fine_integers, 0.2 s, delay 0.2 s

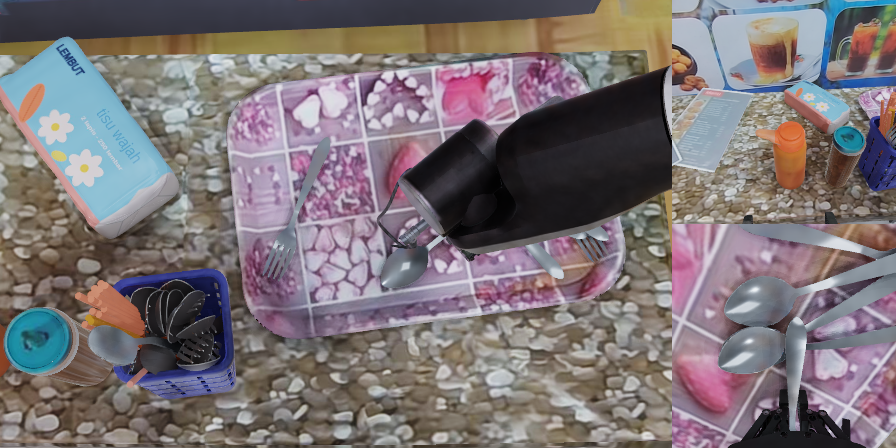R 367 -150 22, 4 -13 -99, -95 -30 0, 9. L 259 442 258, 76 -28 -58, -36 -93 -2, 69. Camera 178 53 959, 25 -9 -97, -35 -94 0
36717,-15019,2167,24634,-18072,1751,887,25901,44192,25799,26153,-5091,13591,6940

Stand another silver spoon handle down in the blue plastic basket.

36689,-11560,8932,25431,-18760,-694,0,25901,44192,25799,26153,-5091,13591,6940
